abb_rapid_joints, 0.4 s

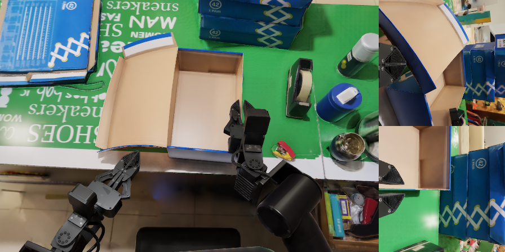R joints 6 -21 22 -131 -35 42 -45, 472 -140 106, 88 -4 -47, -5 -100 0, 14. L joints 50 24 -1 -139 10 10 -9, 319 144 99, 84 -42 -34, -45 -89 0, 0. Camera 161 -2 797, 34 1 -94, 3 -100 0
T_ROB_R: MoveAbsJ [6.5,-20.5,22.4,-131.2,-35.2,41.9,-45.3], vmax, fine, tool0;
T_ROB_R: g_MoveTo 14.0;
T_ROB_L: MoveAbsJ [50.1,23.5,-0.5,-138.8,9.7,10.0,-8.7], vmax, fine, tool0;
T_ROB_L: g_MoveTo 0.0;

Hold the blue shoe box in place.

T_ROB_R: MoveAbsJ [6.0,-21.4,22.9,-131.0,-36.6,41.4,-46.3], vmax, fine, tool0;
T_ROB_R: g_MoveTo 0.0;
T_ROB_L: MoveAbsJ [48.6,23.8,-0.3,-139.0,10.2,11.4,-9.0], vmax, fine, tool0;
